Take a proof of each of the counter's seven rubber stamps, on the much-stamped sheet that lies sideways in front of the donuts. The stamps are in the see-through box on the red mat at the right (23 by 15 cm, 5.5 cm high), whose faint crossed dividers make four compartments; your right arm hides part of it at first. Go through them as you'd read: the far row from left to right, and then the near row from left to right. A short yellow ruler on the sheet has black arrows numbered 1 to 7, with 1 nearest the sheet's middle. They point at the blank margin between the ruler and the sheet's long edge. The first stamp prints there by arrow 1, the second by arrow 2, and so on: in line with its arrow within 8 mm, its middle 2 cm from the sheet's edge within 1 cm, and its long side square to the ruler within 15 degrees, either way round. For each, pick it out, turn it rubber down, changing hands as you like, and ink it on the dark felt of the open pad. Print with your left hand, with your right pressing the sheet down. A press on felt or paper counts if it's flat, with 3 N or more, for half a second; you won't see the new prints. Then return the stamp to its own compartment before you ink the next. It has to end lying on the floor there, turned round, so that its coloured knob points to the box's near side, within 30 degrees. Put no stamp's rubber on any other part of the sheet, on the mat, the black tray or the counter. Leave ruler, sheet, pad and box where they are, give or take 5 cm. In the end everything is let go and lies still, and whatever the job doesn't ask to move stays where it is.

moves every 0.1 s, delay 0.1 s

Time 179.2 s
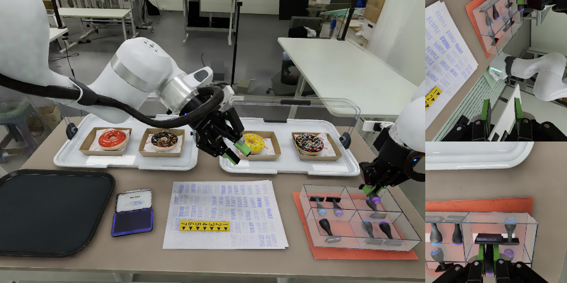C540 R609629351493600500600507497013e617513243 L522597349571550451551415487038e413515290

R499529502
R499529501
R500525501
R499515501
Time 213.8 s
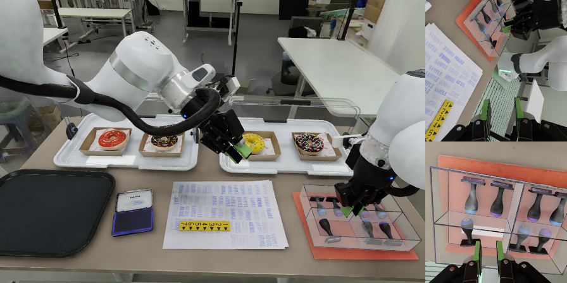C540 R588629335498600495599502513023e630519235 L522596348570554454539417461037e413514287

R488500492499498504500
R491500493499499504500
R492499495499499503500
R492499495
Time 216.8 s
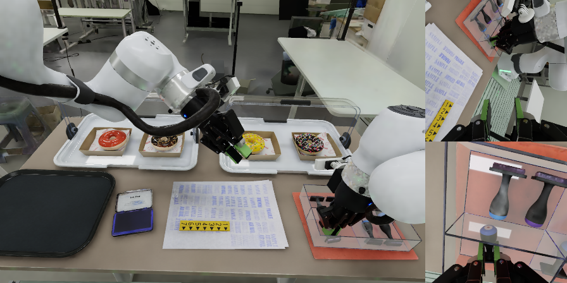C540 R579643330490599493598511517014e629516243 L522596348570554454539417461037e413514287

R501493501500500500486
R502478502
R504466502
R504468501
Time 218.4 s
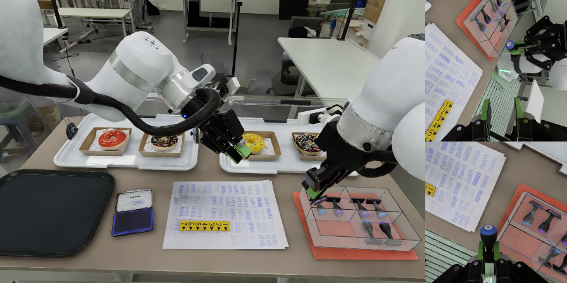C540 R560611336484598508589511545014e640523235 L522596348570554454539417461037e413514287

R469485505508487504490
R477489504506491503490
R477495504507490503490
R476497506509487504490
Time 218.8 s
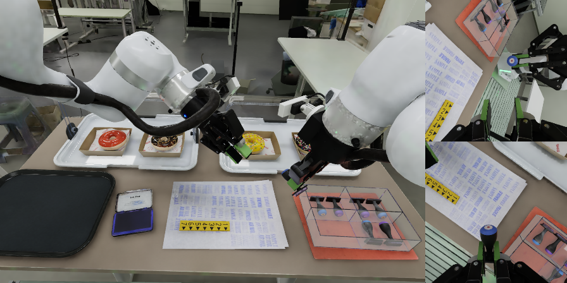C540 R549606338477596515579510560014e641522239 L522596348570554454539417461037e413514287

R481500502506491503490
R485501502505493502490
R485498505506491503490
R482500503506491503490
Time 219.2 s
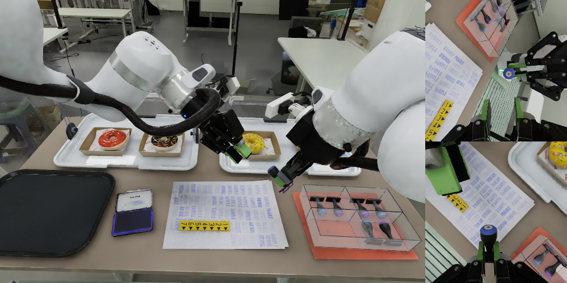C540 R541605339471593520569506572014e641521242 L522596348570554454539417461037e413514287

R489501502504494502490
R492499502504496501490
R492499502503496501490
R492500501503496501490
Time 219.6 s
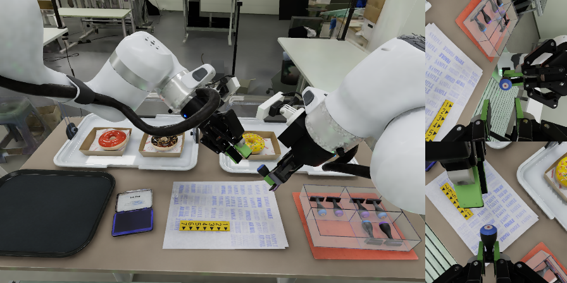C540 R536605340466591523562503578014e641520245 L522596348570554454539417461037e413514287

R493499502502496502490
R493499502502496502490
R494500501502496501490
R495500501502497501490
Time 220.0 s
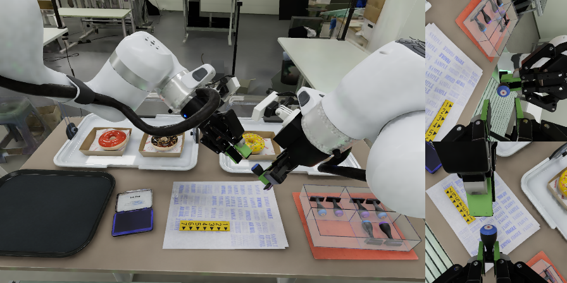C540 R533605341463590524557501582014e641520247 L522596348570554454539417461037e413514287

R496499501
R498499501
hold
hold
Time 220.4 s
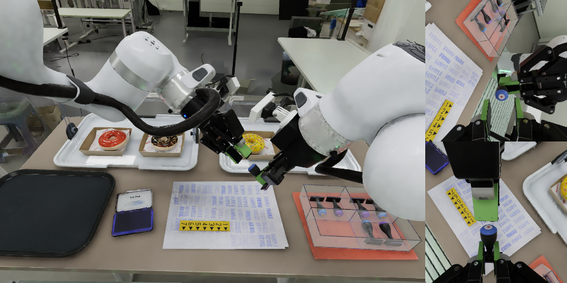C540 R532605341462589525556501583014e640519248 L522596348570554454539417461037e413514287

hold
hold
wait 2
L504503498499499500500
L508506495499499499500
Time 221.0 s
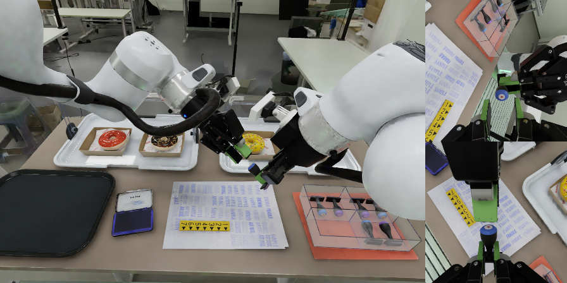C540 R532605341462589525556501583014e640519248 L522596348570554454539416461037e413514287

L514511491
L518514490
L514510493
L509506496
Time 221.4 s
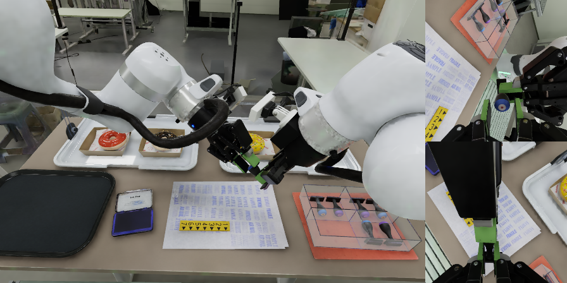C540 R532605341462589525556501583014e640519248 L528601344571553454539416462037e415514288

L502501499
L502501499
L501500500
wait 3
L501500500499500499462
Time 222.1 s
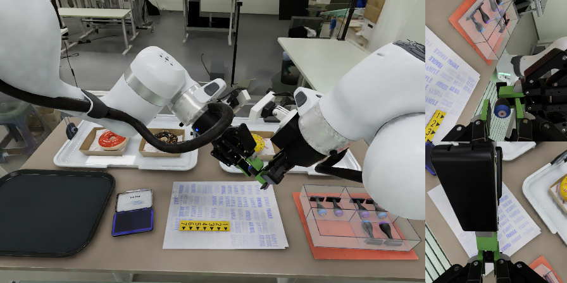C540 R532605341462589525556501583014e640519248 L529602343571553454539416462037e416515289

L501500500499500499462
L500500500500500500466
L500499500500500500475
R501499499501499500514 L500499500500500500477
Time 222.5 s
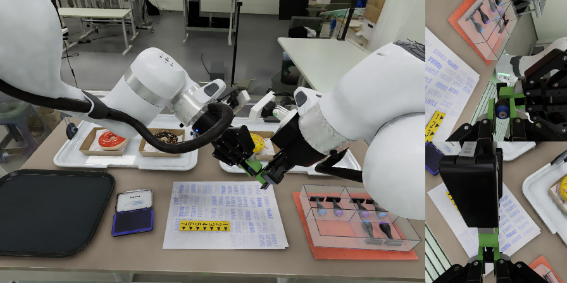C540 R532605341462589525556501583014e640519248 L529602344571553454538415463023e416515289

R501498498501500500510 L500500500500500500477
R505489496500500500510 L500500500500500500477
R509481495
R510485497498504500500 L494503500500499502490
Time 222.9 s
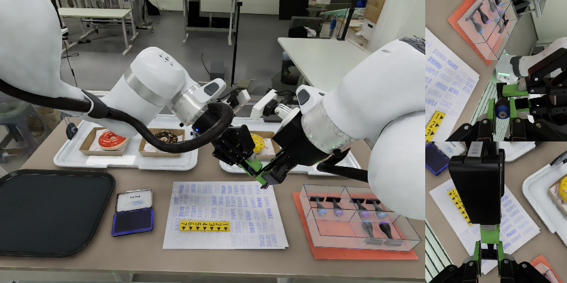C540 R533602340462589525555500583024e642520247 L529602344571553454538415462023e415515288

R507495500496507501500 L488505499501497505490
R502510505494511501500 L475509498503495509490
R500515508492514502500 L468510496503493512490
R499513508494510501500 L474509497502494510490
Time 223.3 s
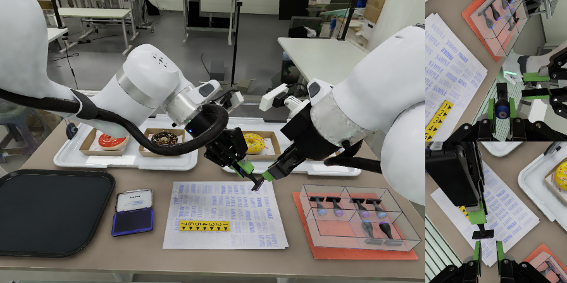C540 R535601340463590523566508575024e643521244 L523604344569560459548420463023e413513284

R498511507495509501500 L475509497503494510490
R499512507494512502500 L471512498503493512490
R500513508494511501500 L471511497503494511490
R499514508494511501500 L472509496503494511490
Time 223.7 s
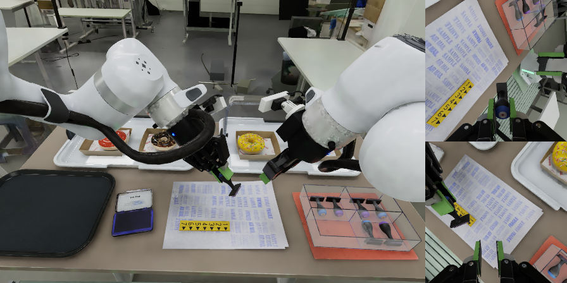C540 R535607343465591520576516563024e637518247 L511608343562572468563430466023e409511275

R499513508493512502500 L470512499503493512490
R499513508494510501500 L472511497503494511490
R499514508494511501500 L471509496502494511490
R498514508493513502500 L469512498503492513490
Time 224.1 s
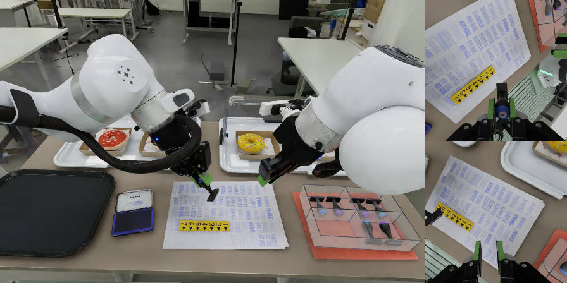C540 R535612345466593517585523548024e631515251 L500612342553581476576442470023e405510267

R499513508495510502500 L471511499503493511490
R499513509495510501500 L471510497503494511490
R499514508493513501500 L469511497503493512490
R499514508494510501500 L472510499503494511490
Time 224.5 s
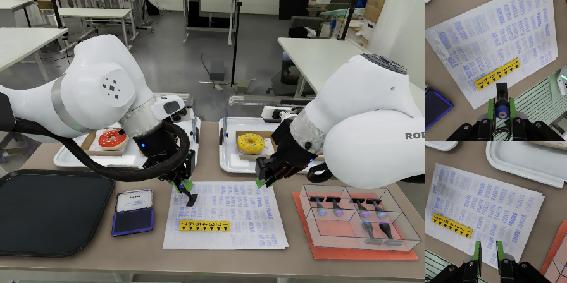C540 R535618348466593514591528530024e626513255 L487617342540590484587457476023e403510259

R499514508494510502500 L472510497503494511490
R499514507493512502500 L468512498503493513490
R499513507494511501500 L471510498503494511490
R498513509495511501500 L472509497503493511490
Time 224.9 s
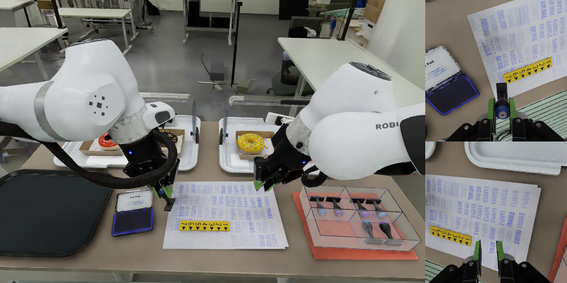C540 R536624350466594510594533512024e621511260 L475621341526596491595473484023e402511253

R498514508493512502500 L469511498503492513490
R500514508494510502500 L471510499503494512490
R498514509494511502500 L474509498503495510490
R498514508494512502500 L474509498502494510490
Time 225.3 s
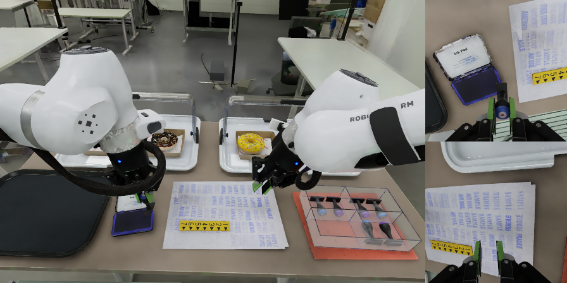C540 R535629353465594506593535493024e615510266 L464625340511599496599488493023e402512247

R500514507494510501500 L477508498502495509490
R499513508494511501500 L487508499501497505490
R499512508494511501500 L493510500501499503490
R500513507494510501500 L494512501501499502490
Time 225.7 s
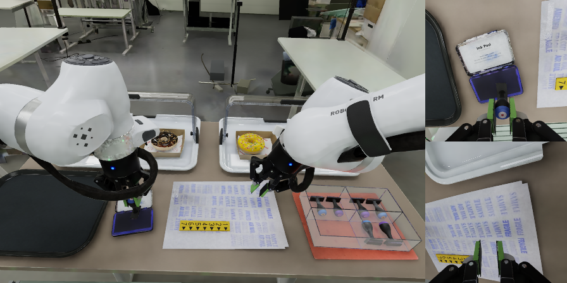C540 R535634355464593503590536474024e610510270 L456628340502600499600498498023e404513244

R499510506496507501500 L497510501
R499507504497505501500 L499508501
R500506504498504500500 L500508501
R500505504498504500500 L499508501
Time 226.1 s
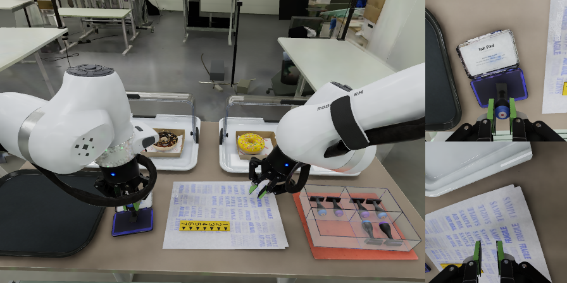C540 R535638357463593501586535463024e606510273 L455632340501600500600499499023e404512246

R500503503 L498507499
R500502502 L498507498
L499505499
L500504499
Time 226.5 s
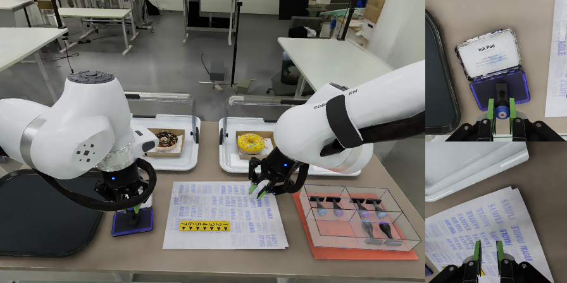C540 R535639357462593501585535460024e604510274 L455634340501600500600499499023e405512247

R501501502 L499504499
R501501502 L499504499
L499503499
L499503499
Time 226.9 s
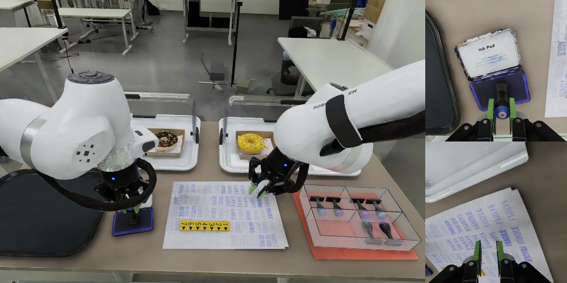C540 R535639357462593501585535460024e604510275 L455634340501600500600499499023e405512247

L499503499
L499503499
L499503499
L499503499
L499503499
L499503499
L499503499
L499503499
L499503499
L500503499
L500503499
L499503499
L499503499
L499503499
L499498499
L499492499
L506484497
L512478496
L525486492
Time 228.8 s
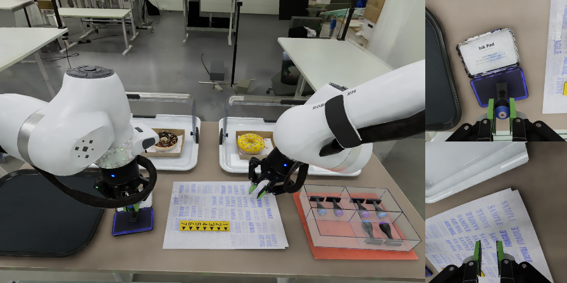C540 R535639358463593501585535460024e604510275 L456631339501600500600499499023e404513245

L531496490
L532501490
L532499492
L532498492
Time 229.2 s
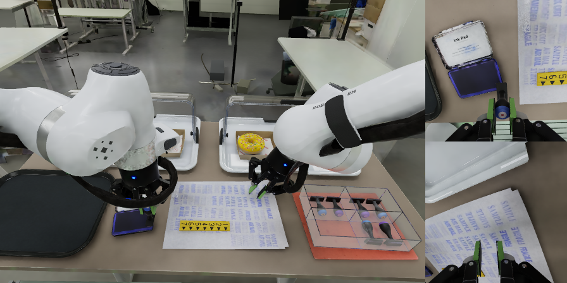C540 R535639358463593501585535460024e604510275 L468629335500600500600500499023e405512246

L536499490
L523500495
R500503500 L522499496
R499505500 L526499494
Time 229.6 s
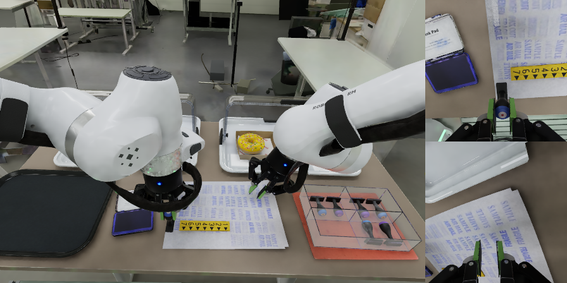C540 R535639358463593501585535460024e604510275 L480628331501600499600499499023e408512251

R499506501 L536499490
R499504501 L523500494
R500505501 L517502497
R499507500 L516504497
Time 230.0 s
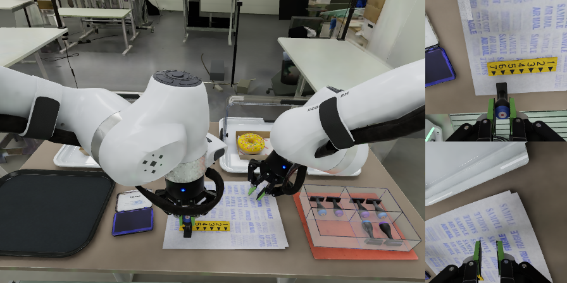C540 R535641358463593501585534460024e602510276 L491629328501600499600499499023e410511256

R499508500 L520505496
R500506499 L511508500
R501504498 L502510503
R502504497 L500511501
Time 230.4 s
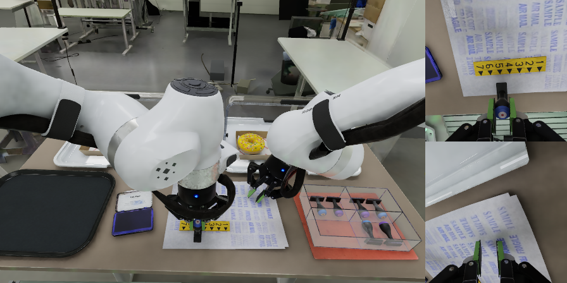C540 R535644358463593501585535460024e600511277 L496631326501600499600499499023e413511261

R502505496 L501508500
R502505496 L501506501
R502504496 L499506501
R502504496 L499507501
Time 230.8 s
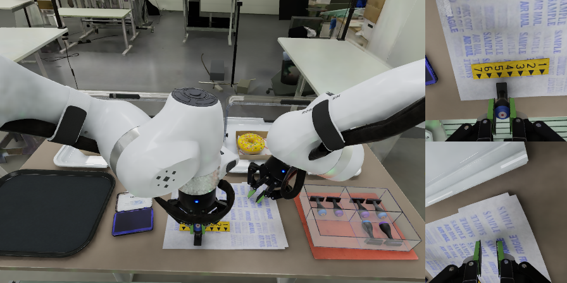C540 R535644358462593502585535460024e600511277 L496635326501600499600499499023e413511263

R502504496 L499504500
R502504496 L499503500
R502504496 L499504500
R502504496 L499504500
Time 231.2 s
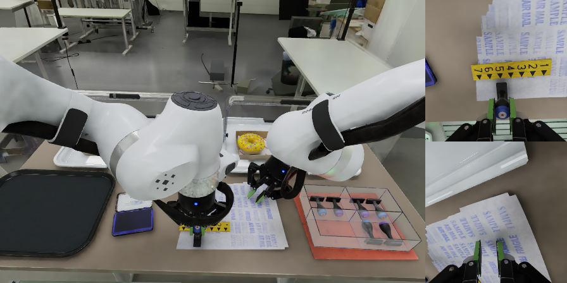C540 R535644358462593502585535460024e600511277 L496636326500600500600500499023e414511264

R502504496 L499504500
R502504496 L499504500
R502504496 L499504500
R502504496 L499504500
R502504496 L499504500
R502504496 L499504500
R502504496 L499504500
R502504496 L499504500
R502504496 L499504500
R502504496 L499504500
R502504496 L499504500
R502504496 L499504500
R502504496 L499504500
R502504496 L499504500
R502504496 L499504500
R502504496 L499504500
R502498496 L499499500
R502493496 L499494500
R502479496498502500500 L501486503500500499490
R501466498497505502500 L505480505501500497490
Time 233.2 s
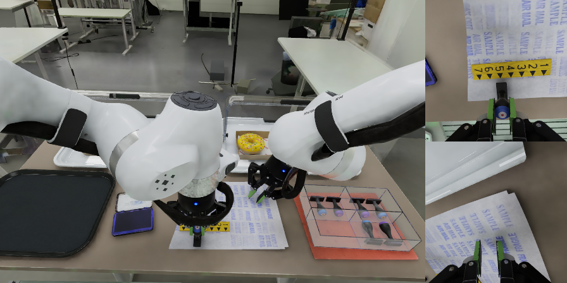C540 R535642357463593501585534459024e602510276 L496635326501600500600499499023e413511263

R501464497493509503500 L511478511501499491490
R501470497490512504500 L516481515500499487490
R500476498489514504500 L517482519500499485490
R499477498489515504500 L519482518500498485490
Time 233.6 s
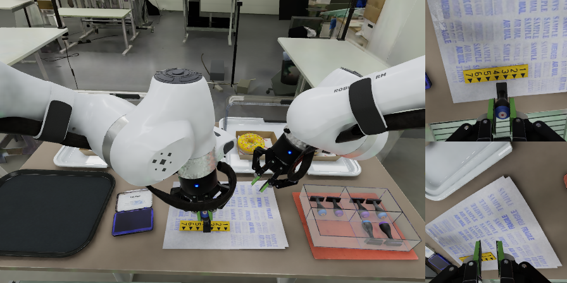C540 R535629357458591498575533443024e611510270 L502627332515599501599485501023e411511260

R500477496489515504500 L521480517501498484490
R500477497489515504500 L520480518501499484490
R500476497490515505500 L520480519501499484490
R499476497490515505500 L521480519500499484490
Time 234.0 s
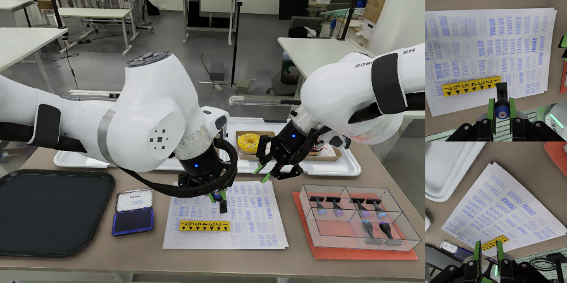C540 R535620357452588494558526423024e615510266 L510619339536593503593463504023e410511262

R500476496489515505500 L521480519500499484490
R499477497489515505500 L521479519501499484490
R500477497489515505500 L522479518501499484490
R499477497490515504500 L522479518501499484490
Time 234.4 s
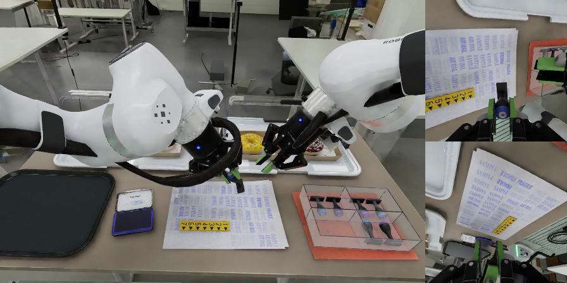C540 R535611356444583493536516408024e619511262 L519610347556582505582443506023e410510266

R499476497490515504500 L519481518501499486490
R499477497490515505500 L517483517501499487490
R500484497493510504500 L511489509501500492490
R501490497496506502500 L506494504501500496490
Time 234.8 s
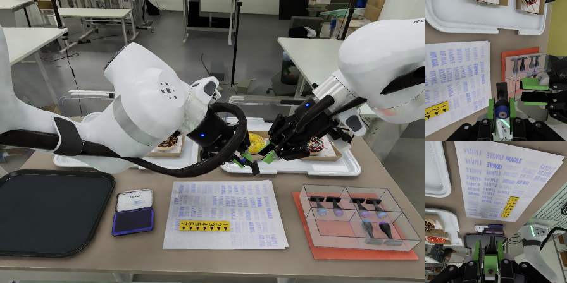C540 R535602356438578494515504401024e623511257 L526604354571570506570429507023e411511270

R499493497496504501500 L503497501
R499495498498502501500 L502496501
R500497499 L501498501
hold
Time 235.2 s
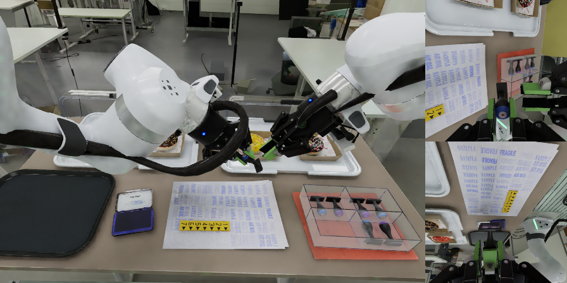C540 R535600355436577494509500400024e623512256 L527603355572569507569428507023e411511271

R500499498
R500499498 L501498500
hold
hold
hold
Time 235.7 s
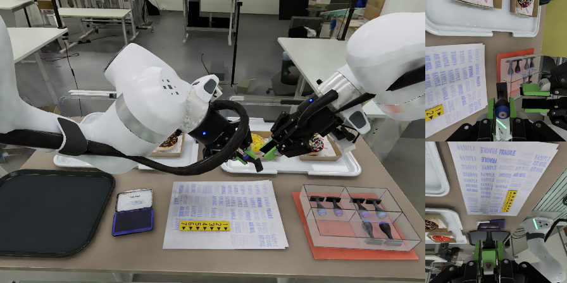C540 R535599355436577494509500400024e623512256 L527602355572569507569428507023e411511271

hold
R497505500
R493510500500500501500
R488516500
R485519501
R489513501
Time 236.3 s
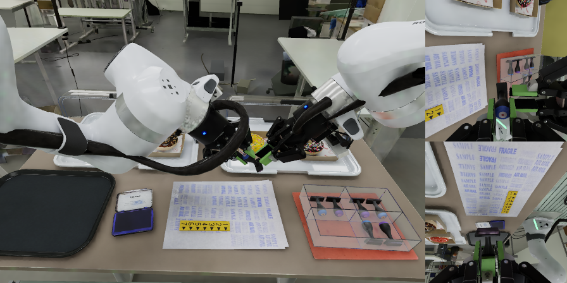C540 R532604354435576494510500400024e622511257 L527602355572569507569428507023e411511271

R494507502
R498501501
hold
hold
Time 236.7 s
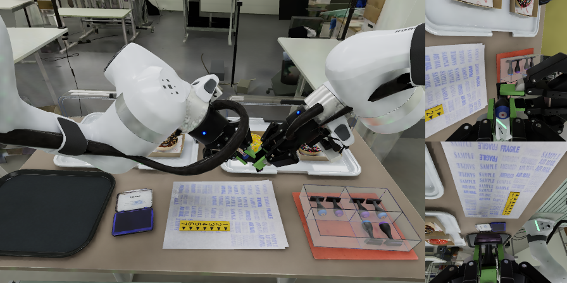C540 R530606354435576494510500400024e620511260 L527602355572569507569428507023e411511271

hold
R499501501501500500476
R499501501501500500476
R500501500500500500479
R500500500500500500488
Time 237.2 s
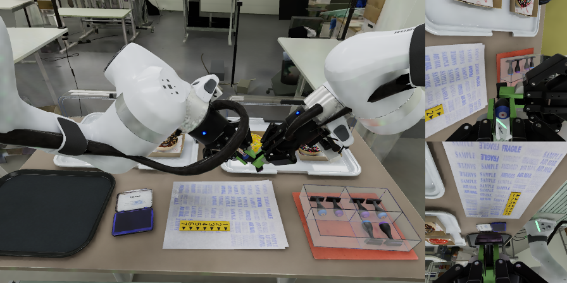C540 R530606355435576494509501400012e620511260 L527602355572569507569428507023e411511271

R500500500500500500488 L500500501500500499515
R500500500500500500488 L500500501500500499515
L497497500500500499515
L495495499500500500508
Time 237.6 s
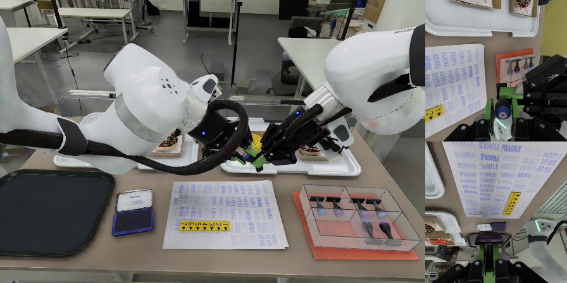C540 R529606355435576494509501400012e620511260 L527602355573568507568427507033e411511271

L487487498
L480482497
R505502498502496499490 L483485496500504499500
R510504496503492497490 L491493495501508498500
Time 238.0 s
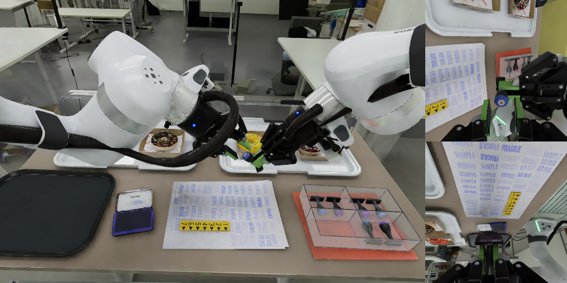C540 R530607354436576494511501401012e620511260 L521596354573568506568427506038e408510266

R518507493505488495490 L500500497502514497500
R522507492506485494490 L502500497503517496500
R523508490507483494490 L504499497503519495500
R523508490507483493490 L503500497503519495500
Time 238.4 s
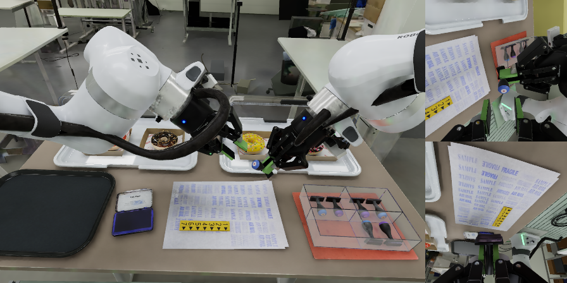C540 R537610352443581489530508405012e621511259 L520595352576565493564424489038e407510267

R523508490507484493490 L504500496503519496500
R524508489507484493490 L503500497504519496500
R524508489507483494490 L504499496504518496500
R524509490507483493490 L503500496503518495500
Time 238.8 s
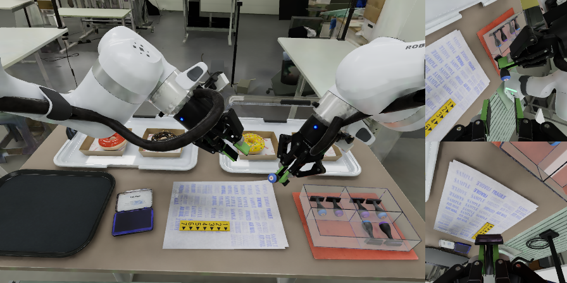C540 R546614347455588484554513417012e622512257 L521595349575561475553422468038e409511275

R523509491507483493490 L503500497503518496500
R523508490507483493490 L502500498502517496500
R523508489507484494490 L502499499502511498500
R524508490507484494490 L502499500501506498500
